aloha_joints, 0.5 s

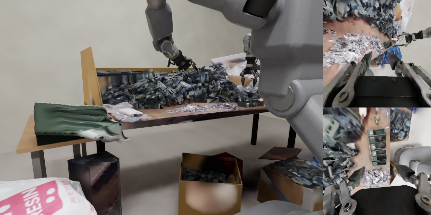R joints -103 -64 35 93 -116 5 45, 476 -319 139, 1 1 -100, -100 -2 -1, 88. L joints 119 35 -66 -100 -133 29 23, 491 105 219, 21 -80 -57, -36 -60 72, 44. Camera -499 775 262, 89 -41 -20, -42 -91 0
[2.076, 0.613, -1.160, -1.741, -2.327, 0.501, 0.398, 0.50, -1.800, -1.113, 0.602, 1.627, -2.021, 0.094, 0.789, 1.00]

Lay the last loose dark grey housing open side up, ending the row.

done
